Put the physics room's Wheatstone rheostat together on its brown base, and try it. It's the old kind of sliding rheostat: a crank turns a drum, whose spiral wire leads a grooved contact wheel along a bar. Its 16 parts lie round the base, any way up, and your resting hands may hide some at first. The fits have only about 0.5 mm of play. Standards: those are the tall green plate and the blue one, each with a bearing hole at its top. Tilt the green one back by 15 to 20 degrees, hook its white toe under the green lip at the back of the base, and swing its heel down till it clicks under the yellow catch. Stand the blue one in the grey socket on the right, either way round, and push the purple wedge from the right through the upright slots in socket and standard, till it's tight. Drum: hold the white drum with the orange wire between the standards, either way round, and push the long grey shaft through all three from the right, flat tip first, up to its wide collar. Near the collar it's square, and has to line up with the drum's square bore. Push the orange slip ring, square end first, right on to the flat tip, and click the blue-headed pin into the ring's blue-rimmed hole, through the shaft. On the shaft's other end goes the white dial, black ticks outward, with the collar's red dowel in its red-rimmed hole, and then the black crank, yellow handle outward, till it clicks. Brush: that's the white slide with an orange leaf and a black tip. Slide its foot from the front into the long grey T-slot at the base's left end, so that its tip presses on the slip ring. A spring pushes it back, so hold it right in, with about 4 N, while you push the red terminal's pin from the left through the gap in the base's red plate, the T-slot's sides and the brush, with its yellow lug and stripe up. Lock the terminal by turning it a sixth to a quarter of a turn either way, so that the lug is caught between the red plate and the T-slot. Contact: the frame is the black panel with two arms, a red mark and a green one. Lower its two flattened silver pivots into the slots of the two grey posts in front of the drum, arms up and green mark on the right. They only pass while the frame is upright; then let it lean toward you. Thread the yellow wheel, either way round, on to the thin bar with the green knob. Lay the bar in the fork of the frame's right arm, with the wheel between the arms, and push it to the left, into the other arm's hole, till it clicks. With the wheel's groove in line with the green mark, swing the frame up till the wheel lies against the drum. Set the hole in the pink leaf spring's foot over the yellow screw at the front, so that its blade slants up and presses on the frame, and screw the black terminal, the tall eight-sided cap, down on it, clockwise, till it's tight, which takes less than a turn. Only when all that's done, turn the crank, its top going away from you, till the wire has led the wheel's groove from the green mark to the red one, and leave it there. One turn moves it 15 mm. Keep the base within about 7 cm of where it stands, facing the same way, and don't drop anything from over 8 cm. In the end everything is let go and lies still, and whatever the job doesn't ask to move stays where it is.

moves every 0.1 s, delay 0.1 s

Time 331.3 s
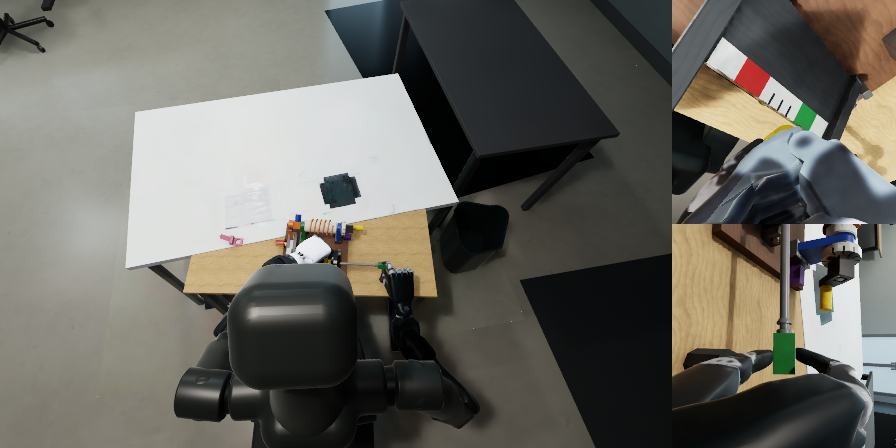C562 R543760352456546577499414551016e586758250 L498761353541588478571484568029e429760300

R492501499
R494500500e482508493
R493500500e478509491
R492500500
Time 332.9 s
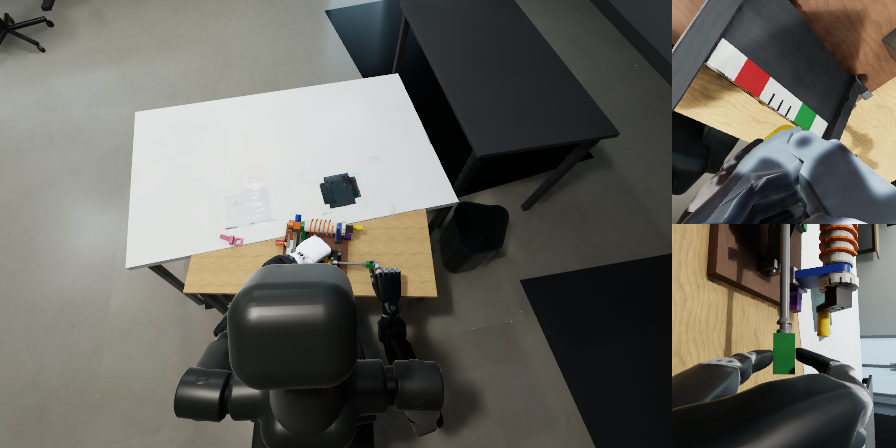C562 R533760353456545577500414551016e565766244 L498760353541588478571484568029e429760300

R492500501e486503499
R491499501e485503499
R490500500
R491499500
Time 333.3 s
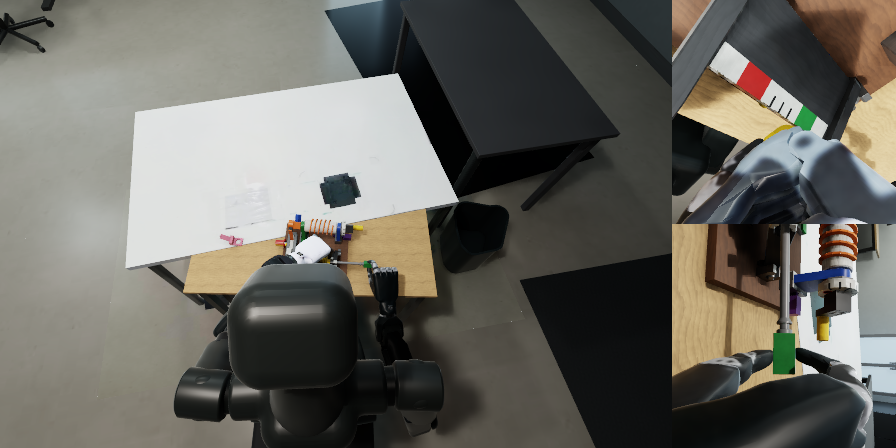C562 R531760353456545578501414551016e562767244 L498760354541588478571484569029e429760300

R489500500
R488500500
R487500500
R485500500 L502500498
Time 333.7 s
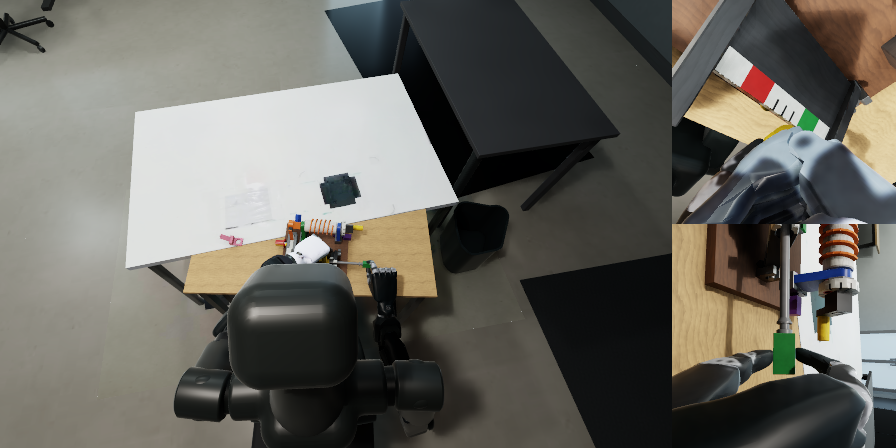C562 R530760353458546578502414551016e560767244 L497761354541589479571484569029e429760300

R500500500500500500490 L502500498
R500500500 L502500498
L502500498
R498500500 L502500498
R496498500 L502500499500500496490
R495497499499498501490 L501501499500500494490
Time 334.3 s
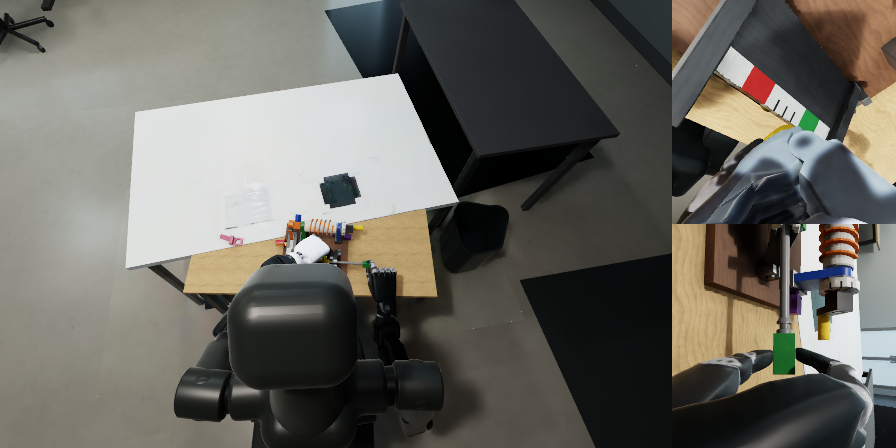C562 R530760353459546579502414551016e559767244 L497760354542588479571483569029e428760300

R492498500 L500501500499500493490
R490500500 L497501501499500494490e489501495
R492500501 L495501503500499495490e487500497
R490500501e486502500 L494500504500498497490
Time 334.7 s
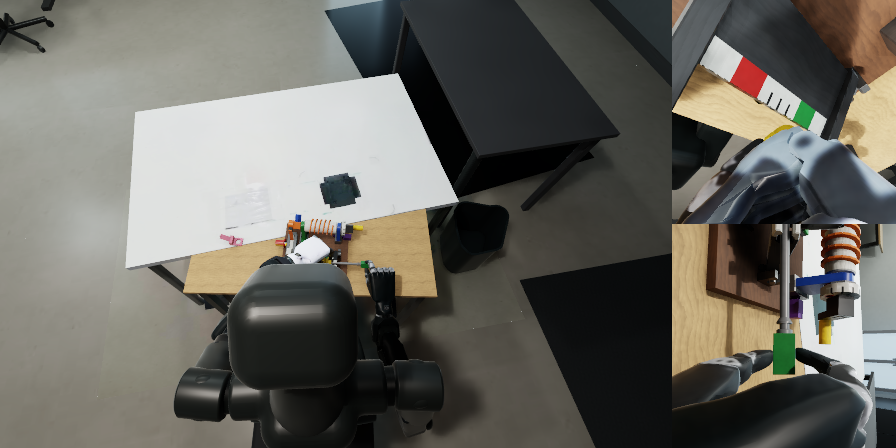C562 R529760353458547578501414552016e558767244 L498761353549584477570478568029e427761298

R489500501e484502500 L495499503
R488500501 L497498503
R487500501 L498498502
R485500500 L499498502
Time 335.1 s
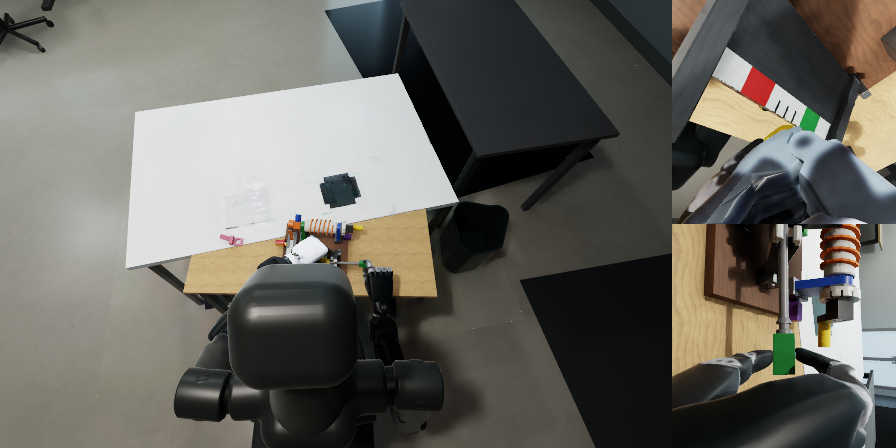C562 R527760353459547579502414552016e555768244 L497761353549584477569478569029e425761298

R484499500500497502490 L499498502
R482499500500497502490 L500499501
R480499500500497501490
R478499500500496501490 L500498501e494497502
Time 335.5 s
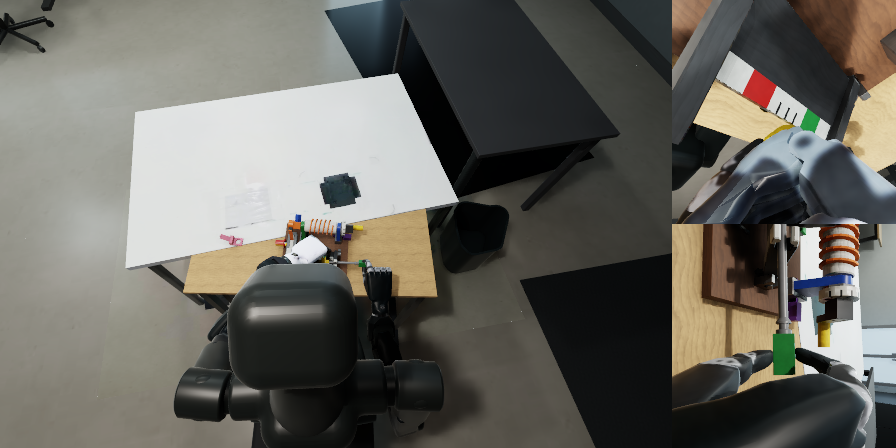C562 R527760354461547579502414551016e553768244 L497761354549584477569478569029e425760298

R500500500500500500490 L500500500500500500490
R500500500 L500500500
R498500500
R498500500
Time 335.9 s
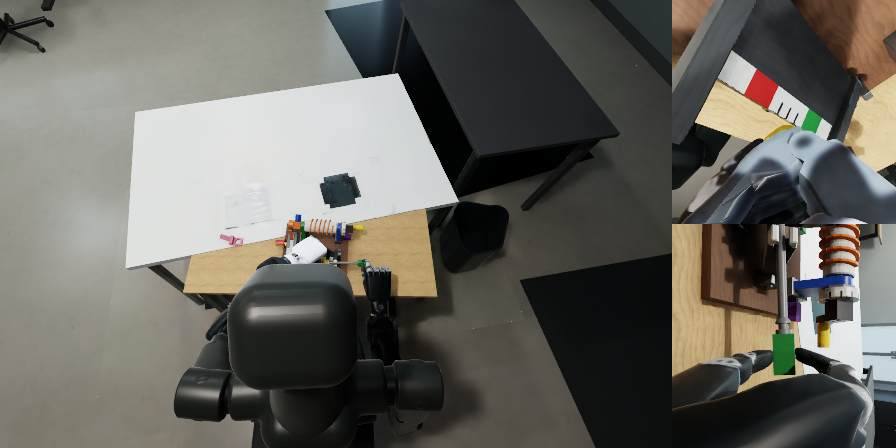C562 R527760354461547579502414551016e553768244 L497761353549584477569478569029e424760298

R498500500
R498500499 L501499501500499502514
R497501497 L501498501500499504500
R497501497 L501498501501500503500
R497501499 L499498502501499501495
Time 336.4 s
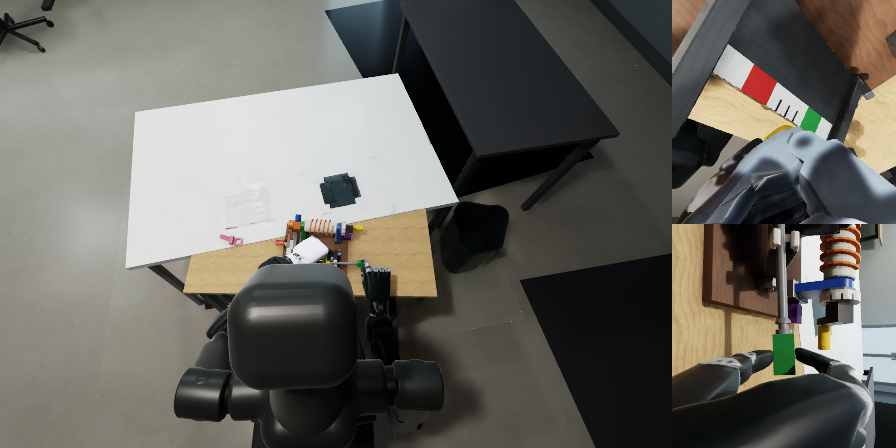C562 R526760354460547579502414552016e552768244 L498761353548585476570480569032e424760299

R496500500e488501498 L498499503501499501494
R494500500e485501498 L497499503
R495500500 L497499503
R495500500 L497500503
